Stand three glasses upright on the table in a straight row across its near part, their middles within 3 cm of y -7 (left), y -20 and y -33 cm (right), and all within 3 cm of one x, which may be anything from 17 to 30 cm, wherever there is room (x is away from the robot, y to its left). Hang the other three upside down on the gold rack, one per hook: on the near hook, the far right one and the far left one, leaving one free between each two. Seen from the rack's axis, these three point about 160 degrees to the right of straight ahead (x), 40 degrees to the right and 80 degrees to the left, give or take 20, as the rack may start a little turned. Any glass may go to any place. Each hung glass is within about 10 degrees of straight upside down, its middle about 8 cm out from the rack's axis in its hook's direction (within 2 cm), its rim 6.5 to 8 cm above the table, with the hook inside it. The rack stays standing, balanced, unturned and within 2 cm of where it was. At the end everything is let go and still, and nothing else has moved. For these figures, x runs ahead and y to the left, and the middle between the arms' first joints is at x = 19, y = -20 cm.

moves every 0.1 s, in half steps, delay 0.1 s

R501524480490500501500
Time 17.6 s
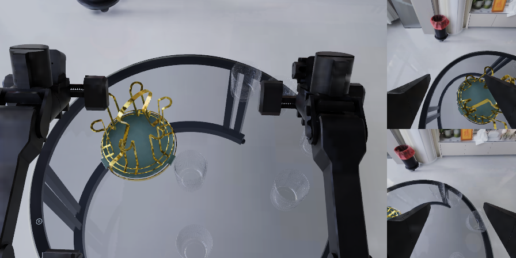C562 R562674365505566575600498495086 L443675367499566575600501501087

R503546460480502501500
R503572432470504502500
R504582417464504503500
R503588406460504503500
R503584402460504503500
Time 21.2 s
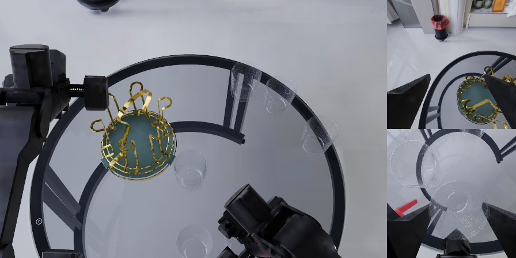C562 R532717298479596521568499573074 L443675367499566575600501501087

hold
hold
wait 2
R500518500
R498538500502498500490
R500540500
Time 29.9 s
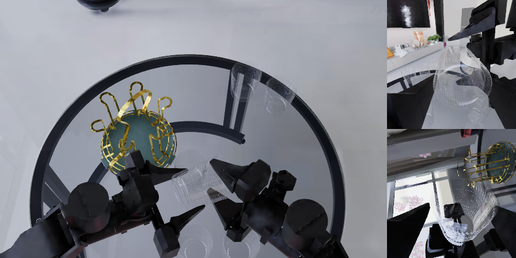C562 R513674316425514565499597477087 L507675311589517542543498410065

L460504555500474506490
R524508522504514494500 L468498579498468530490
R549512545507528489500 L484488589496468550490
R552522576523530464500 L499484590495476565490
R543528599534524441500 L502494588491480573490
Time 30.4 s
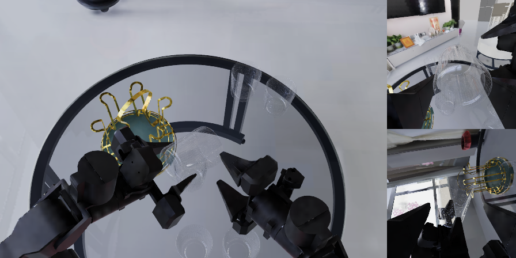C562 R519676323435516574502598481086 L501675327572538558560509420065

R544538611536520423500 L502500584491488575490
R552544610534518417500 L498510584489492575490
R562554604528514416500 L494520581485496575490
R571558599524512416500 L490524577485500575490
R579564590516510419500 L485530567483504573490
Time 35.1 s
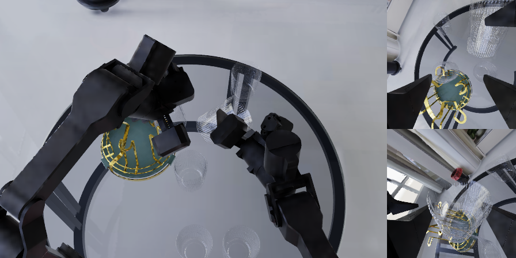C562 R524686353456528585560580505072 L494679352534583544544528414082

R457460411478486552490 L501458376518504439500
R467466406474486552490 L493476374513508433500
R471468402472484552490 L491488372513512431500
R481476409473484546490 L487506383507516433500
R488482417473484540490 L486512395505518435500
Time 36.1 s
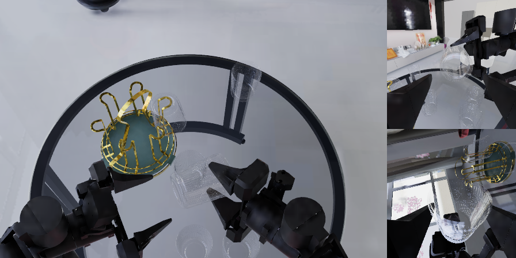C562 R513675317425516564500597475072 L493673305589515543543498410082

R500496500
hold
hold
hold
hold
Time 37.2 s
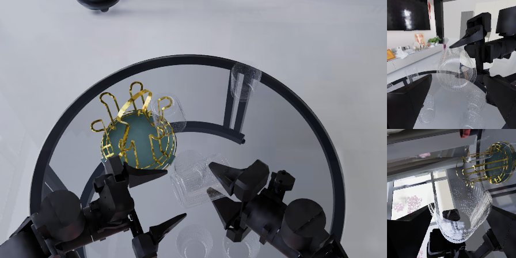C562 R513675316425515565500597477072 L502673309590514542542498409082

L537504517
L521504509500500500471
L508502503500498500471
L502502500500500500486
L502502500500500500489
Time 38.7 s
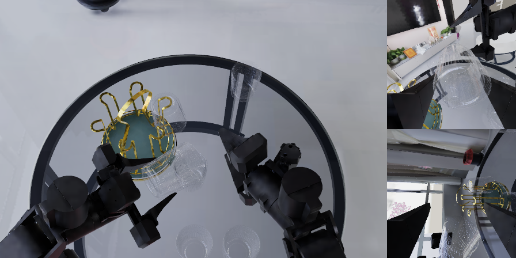C562 R521674337444520581526596494086 L491677318576529558551528419065

R520536639527510426500 L461500519544512581490
R524546635523506426500 L470502528540516581490
R533558628519504428500 L474500532536524582490
R539566621517504429500 L474502532532528582490
R542580611513502431500 L474502528526534582490
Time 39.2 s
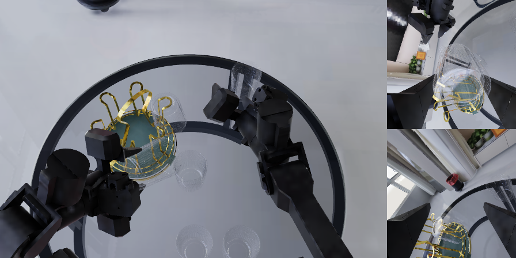C562 R527685372467531589579561508086 L481677324557555562500575434065

R548584605509502433500 L474502528522536583490
R551588593505500437500 L470500526518542581490
R552592582504498440500 L470502524514548579490
R542576559503498454500 L468502522508552576490
R533562542502500466500 L467500520504556576490
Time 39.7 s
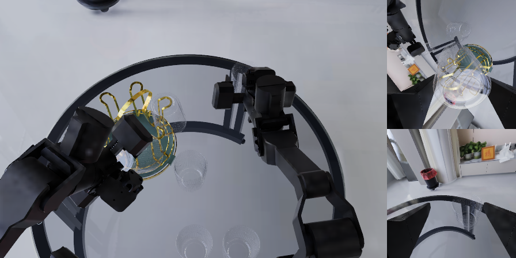C562 R541708397488539591599505511086 L474678331529580553423553464065

R517532519499500482500 L467500520499556568490
R506512506 L469500516495556565490
L475500514492546549490
L479498510493536537490
L488500505495518518490
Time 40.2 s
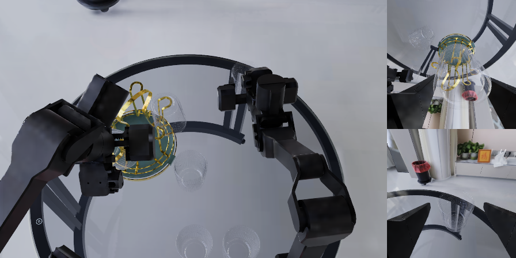C562 R543712399491540591599498511086 L468678335509591541400510501065

L498500502498506506490
hold
hold
hold
hold
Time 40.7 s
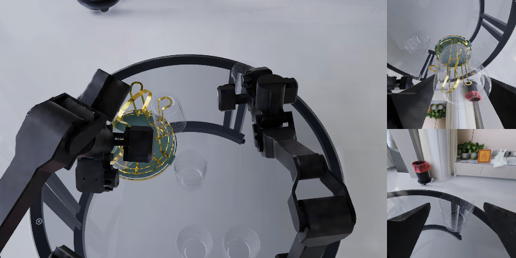C562 R543712399491540591599498511086 L467678335507592539400505506065

R499520510 L507510518500508506490
R502540522502502502500 L515524535501518512490
R498550532 L515542541491514513490
R497546536 L511550537483506509490
R496540532 L506554530474500506490
R498534528 L506556526472500506490
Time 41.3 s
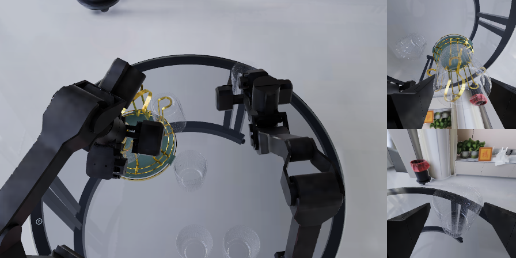C562 R542722405491539592599499511086 L470687343502595531401498514065

R499518516500500500468 L506558522472500504490
R500506506500500500468 L503560518472500504490
R500500502500500500480 L501556512476500502490
R500502500498500500483 L500554506480500501490
R498474500500500502483 L498544498488500501490
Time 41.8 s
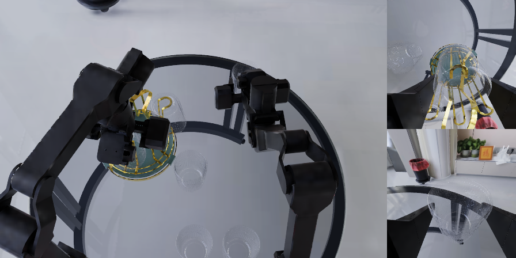C562 R542725408491539592599499511071 L470701347499600509401498514065

R496450498500500504483 L498536496494500500490
R479428484501500514490 L500520498498500500518
R464414471502498526490 L500508500498500500518
R452414453500498534490 L500500498500500500513
R448418444499498538490
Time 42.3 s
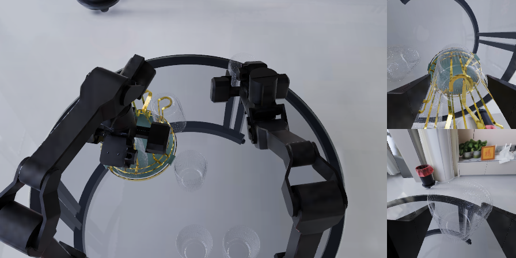C562 R537711404486539591599511511071 L470707347499600505401498515084

R449424436497498542490 L500468498506500496500
R453424433495496542490 L500436500512500493500
R455428427493496543490 L502422466523476480500
R458430423493496543490 L500430424526452468500
R460440415491494543490 L508456417523432454500
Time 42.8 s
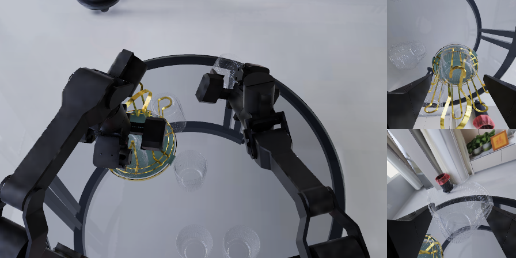C562 R525693387471534589588545511071 L470695342506598517400506505082

R463442410489494545490 L517476429518426445500
R467446406487494545490 L531484452511428437500
R471450404485494545490 L542480469505430431500
R477456399483492545490 L544478475497436426500
R480462397483492545490 L542476473492442422500
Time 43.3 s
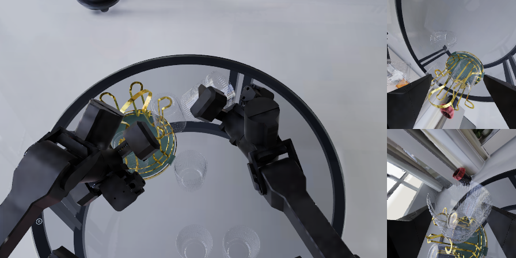C562 R516680364454529584564577508071 L476688329534584542430553452082

R484472393479492546490 L540476469484448419500
R488476391477490548490 L540474465478454417500
R494484390473488548490 L535472461470462416500
R498492390471488548490 L531472460466468416500
R503500398471488544490 L527472456458476417500
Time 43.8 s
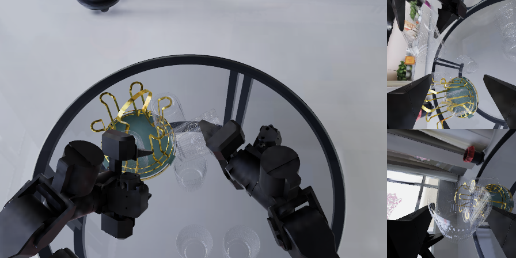C562 R512674334435522573524597492071 L487681319567553552510563423082

R503506408473488540490 L525472454454482417500
R505506429476490532490 L519472453450490419500
R504508446482492525490 L517472453448496424500
R504504472491496513490 L509478461458502441500
R501500490 L506484469467504456500
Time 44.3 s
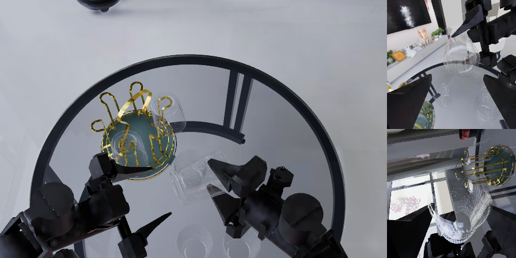C562 R513675317426516565500597476071 L492675309586523546544513411082

R500496500 L503492486482502479500
L502500494493502492500
hold
hold
hold
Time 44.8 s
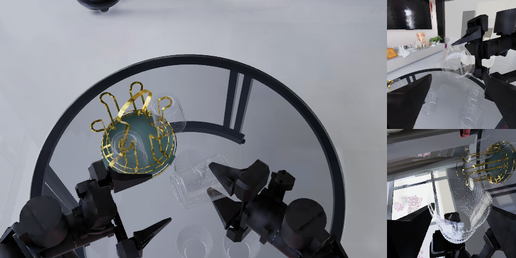C562 R513675316425515565499597477071 L492673306589515543544497410082

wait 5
L521498507
L541492513
L551496518
L550500522
L544504521
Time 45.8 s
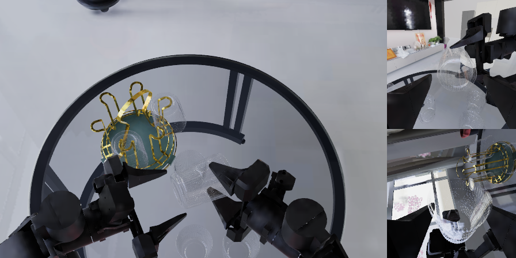C562 R513675316425515565499597477071 L500672308589515542543498410082

L535504517
L521502511500500500471
L508500503500500500471
L500502502500498502485
L500500500500500500488
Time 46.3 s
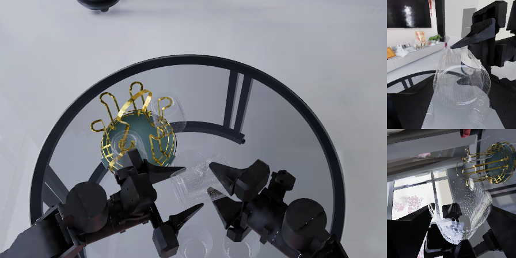C562 R513675317425515565499597477071 L507674312589516543544498410066

R502500500500500500516 L500498498500500500488
R500498498500500500516 L500500500500500500488
R500498500500500500514
hold
L478500530496484500490
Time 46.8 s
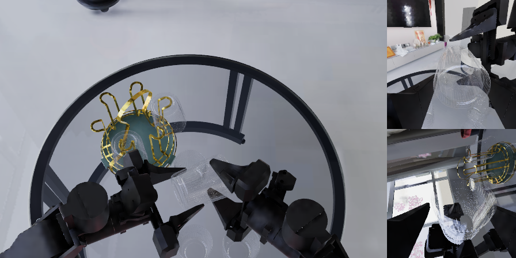C562 R513674317425515565499597477087 L507675312589517543544497410066

L456504559492470503490
R521512514501512492500 L455474592472456502490
R542524527503522484500 L462446609452450502490
R517540513507502457500 L465432621438446497490
R481552491509476435500 L463440627434444497490
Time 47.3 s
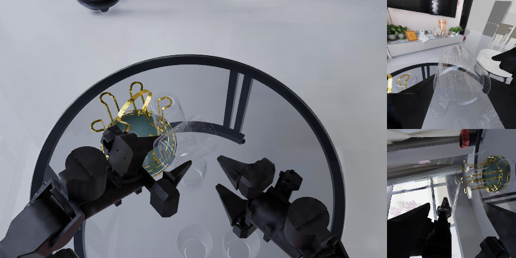C562 R517677320432520571506597478086 L498669331571532563570480431066

R466556478513458427500 L455454628433440491490
R468554474515456429500 L447464628437436489490
R472552470515450433500 L429484626439432486490
R475550466515446433500 L418500618441432486490
R481548463515444437500 L407528593441430486490
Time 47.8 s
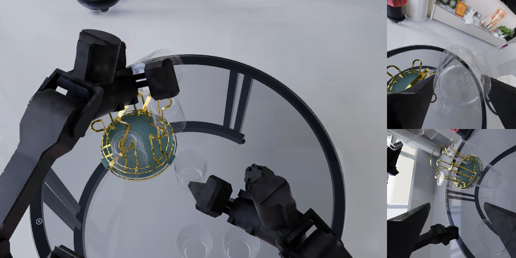C562 R511690314433554551564576503086 L484661362537566566588452499066

R483546459518440439500 L399552570439430488490
R491544461518438441500 L398574530439436492490
R493538460518434443500 L400584501441442494490
R497534462516432447500 L424572481454456497490
R501532460514428449500 L448556472464470499490
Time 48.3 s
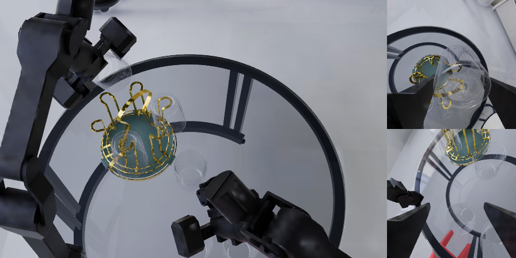C562 R507701305449581528579532552086 L460676372511592538566465566066

R505528464513432453500 L477528482482486499490
R505524464511434455500 L492508495494496500490
R506516471507446465500
R507512479506458473500
R503508490503478488500
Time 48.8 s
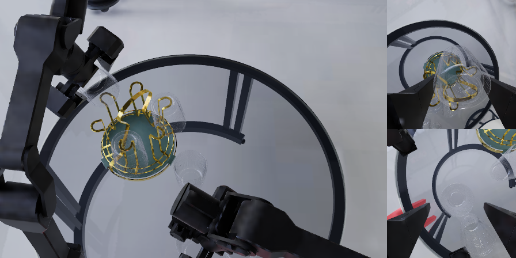C562 R508707297470595514545501589086 L455681369508596528559473576066

R500504498502494496500
hold
hold
hold
hold
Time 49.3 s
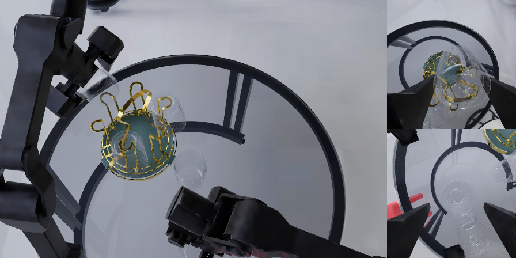C562 R508708296473595513539498592086 L455681369508596528559473576066

R500522504 L506522502494504504490
R501546510498500500500 L512546503487508509490
R497558508 L511562509482508507490
R492558507 L507564516480504503490
R492552503 L503564516480500501490
R494546504 L503564516480500501490
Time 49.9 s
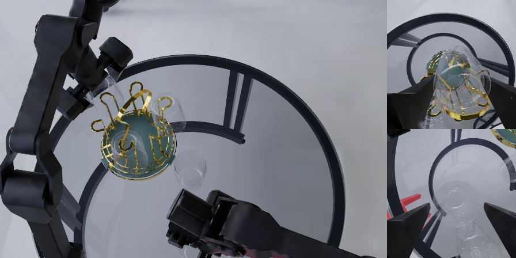C562 R507719298473595513539499592086 L457693371505599515563485576066

R496526502500500500467 L501560512482500501490
R498510500500500500467 L499554512484502501490
R500500500500500500479 L497544508486502503490
R500500500500500498480 L496538506486500503490
R494474500500500500480 L496520504494500502517
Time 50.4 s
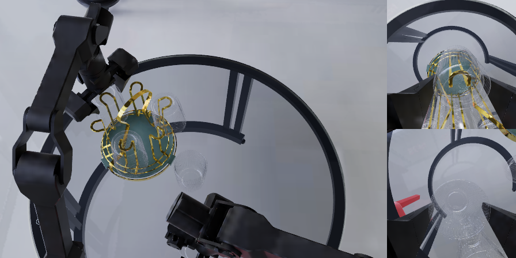C562 R507724298473595513539499592074 L457706373503600501563497577066

R486450499500498500480 L498506502498500500517
R468456502 L498502500500500500513
R456476503502498500490
R470490502 L500472500512500499500
R488494501 L502440502524500496500
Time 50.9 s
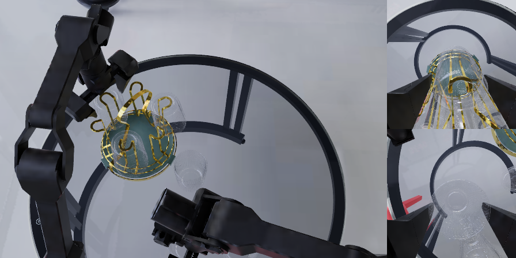C562 R501717298473596512538499592074 L456707374503600500563498577082

L483416491536510497500
L464408479540520501500
L441412456543532513500
L429416439546538521500
L424428421549540533500
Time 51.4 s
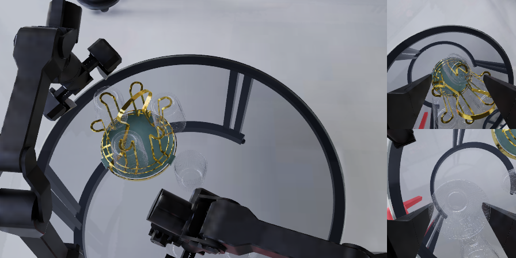C562 R500716298473596512538498593074 L448686368504595531575477562082

L425434413549538539500
L437448410544536547500
L443458410542532551500
L461476427531524544500
L470486444523516536500
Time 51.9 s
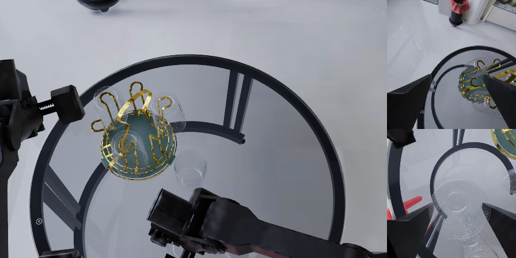C562 R500716298473596513538498592074 L431672347489575566596491526082

L488496473511508519500
L495498490504502506500
hold
hold
hold
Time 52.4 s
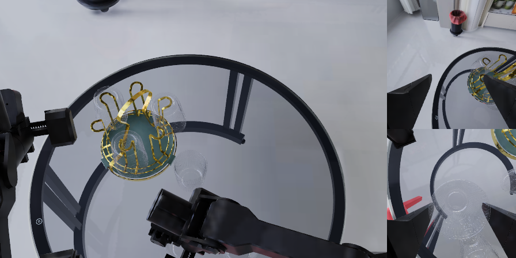C562 R500716298473596513538498593074 L429671342485568572598500520082

hold
R502520502498498502490
R502542502
R504542500
R500528500
R500516498500500498514
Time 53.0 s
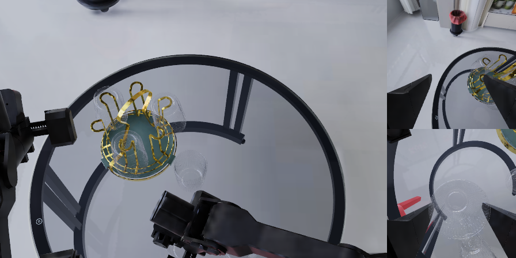C562 R500722299473595512537499593074 L429671342485568572598500520082

R500506498500500500513
R500502500500500500512
hold
R502470500
R502438500
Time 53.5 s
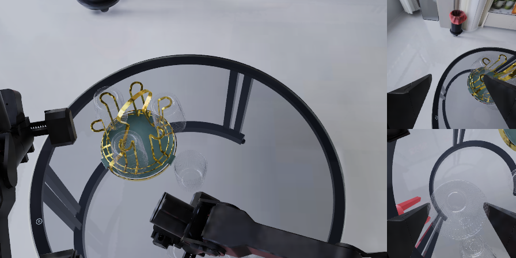C562 R500722299472595512538499593086 L429671342485568572598500520082

R495430536500508500500
R491440571500514500500
R496460609500520500500
R503476626500522500500
R520490631500522498500
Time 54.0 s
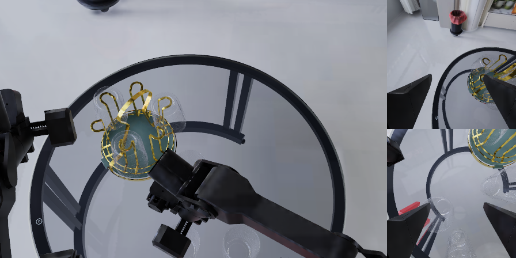C562 R499709315474595515547499588086 L429671342485568572598500520082

R527492624500520500500
R527496596500516500500
R525500570500512500500
R513502535
R505502510
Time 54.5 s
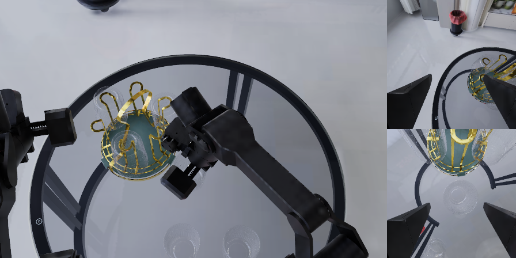C562 R506708340477595519560498580086 L429671342485568572598500520082

hold
hold
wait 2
R500522504
R501544508498498500500
R499560510
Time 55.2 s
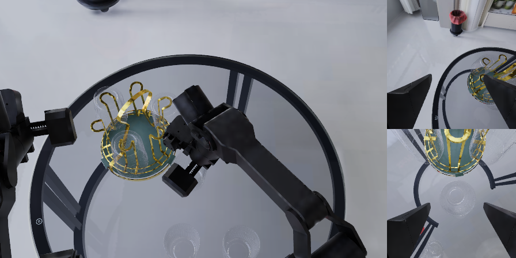C562 R506711340477596519560498580086 L429671342485568572598500520082

R495560508
R494554504
R494544504
R498526502500502500468
R498510500500500500468
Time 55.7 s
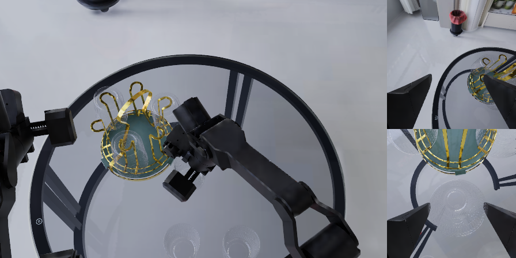C562 R505724342477596518559499581075 L429671342485568572598500520082

R500502500500500500479
R500502500500500500480
R494474496500498500480
R487446491500498500480
R449440468500488500490
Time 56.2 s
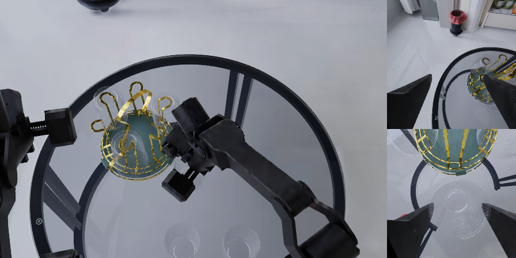C562 R504721341477596517559499581074 L429671342485568572598500520082

R418450444502480500490
R406466423500476500490
R409474414500478500490
R417492406500478500490
R421504402502476500490
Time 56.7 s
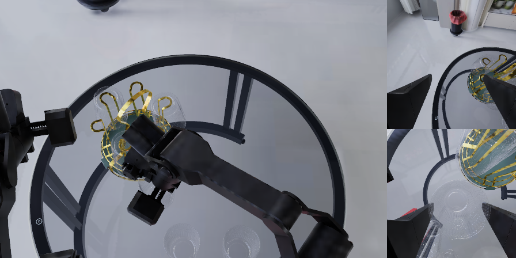C562 R484712324474596513544500590074 L429671342485568572598500520082

R433518401502478500490
R443524402502480500490
R460522423500484500490
R472516440500488502490
R488506471500494502490
